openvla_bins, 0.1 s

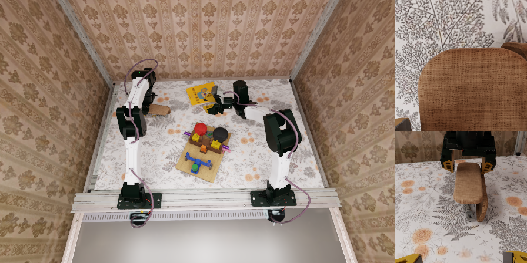R 40 -139 969, -97 0 25, 12 -88 46, 47. L -289 -133 1098, -25 47 85, 18 -83 52, 67. Camera 958, -3 -49 -87

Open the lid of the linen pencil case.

128 128 128 128 128 128 131 128 128 128 128 128 128 160
